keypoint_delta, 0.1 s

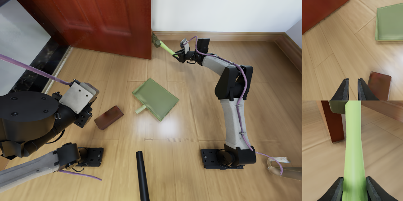R 178 473 598, -77 34 54, 58 3 82, 23. L -214 290 143, 15 60 79, 76 44 -48, 9. Camera 567, 0 91 42, 100 0 0

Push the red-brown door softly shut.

R470484465491491476457490442 L478483485475478522488483509
